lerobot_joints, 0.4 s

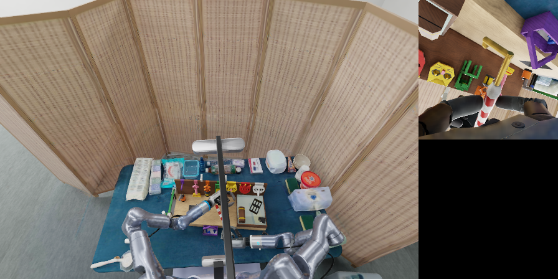R joints 35 -75 7 -101 -141 41 -98, 280 -62 157, 90 24 -36, -38 84 -38, 13, tips -10 102 112, -23 123 133, -28 81 85, -45 82 78, -63 85 73. L joints -64 -83 -25 -100 34 34 -23, 381 -112 249, -28 -96 5, 92 -29 -28, 18, tips -6 94 116, 14 116 145, 16 84 79, 34 90 74, 51 88 66. Camera -105 22 1252, 69 -2 -73, -5 -100 -2
{"right_j1.pos": 34.7, "right_j2.pos": -75.5, "right_j3.pos": 7.2, "right_j4.pos": -101.4, "right_j5.pos": -141.0, "right_j6.pos": 41.2, "right_j7.pos": -97.7, "right_grip.pos": 13, "right_thumb_x.pos": -9.5, "right_thumb_y.pos": 102.5, "right_thumb_z.pos": 111.6, "right_index_x.pos": -23.2, "right_index_y.pos": 123.4, "right_index_z.pos": 132.8, "right_middle_x.pos": -28.2, "right_middle_y.pos": 81.5, "right_middle_z.pos": 85.3, "right_ring_x.pos": -45.0, "right_ring_y.pos": 82.3, "right_ring_z.pos": 77.6, "right_little_x.pos": -63.1, "right_little_y.pos": 85.1, "right_little_z.pos": 72.5, "left_j1.pos": -64.4, "left_j2.pos": -83.2, "left_j3.pos": -25.4, "left_j4.pos": -100.5, "left_j5.pos": 33.5, "left_j6.pos": 34.0, "left_j7.pos": -23.5, "left_grip.pos": 17, "left_thumb_x.pos": -5.6, "left_thumb_y.pos": 94.1, "left_thumb_z.pos": 115.9, "left_index_x.pos": 14.3, "left_index_y.pos": 115.9, "left_index_z.pos": 144.7, "left_middle_x.pos": 16.2, "left_middle_y.pos": 84.1, "left_middle_z.pos": 79.2, "left_ring_x.pos": 34.1, "left_ring_y.pos": 89.5, "left_ring_z.pos": 73.6, "left_little_x.pos": 51.4, "left_little_y.pos": 87.7, "left_little_z.pos": 66.4}

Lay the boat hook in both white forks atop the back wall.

{"right_j1.pos": 41.0, "right_j2.pos": -73.1, "right_j3.pos": 7.2, "right_j4.pos": -107.5, "right_j5.pos": -138.5, "right_j6.pos": 32.7, "right_j7.pos": -93.8, "right_grip.pos": 0, "right_thumb_x.pos": -9.7, "right_thumb_y.pos": 102.3, "right_thumb_z.pos": 112.0, "right_index_x.pos": -23.2, "right_index_y.pos": 123.4, "right_index_z.pos": 132.8, "right_middle_x.pos": -28.1, "right_middle_y.pos": 81.5, "right_middle_z.pos": 85.3, "right_ring_x.pos": -45.0, "right_ring_y.pos": 82.3, "right_ring_z.pos": 77.5, "right_little_x.pos": -63.1, "right_little_y.pos": 85.1, "right_little_z.pos": 72.5, "left_j1.pos": -60.3, "left_j2.pos": -78.6, "left_j3.pos": -23.2, "left_j4.pos": -104.3, "left_j5.pos": 37.7, "left_j6.pos": 33.8, "left_j7.pos": -21.5, "left_grip.pos": 24, "left_thumb_x.pos": -5.6, "left_thumb_y.pos": 94.1, "left_thumb_z.pos": 115.7, "left_index_x.pos": 14.3, "left_index_y.pos": 115.6, "left_index_z.pos": 144.7, "left_middle_x.pos": 16.2, "left_middle_y.pos": 84.1, "left_middle_z.pos": 79.2, "left_ring_x.pos": 34.1, "left_ring_y.pos": 89.5, "left_ring_z.pos": 73.6, "left_little_x.pos": 51.4, "left_little_y.pos": 87.7, "left_little_z.pos": 66.4}
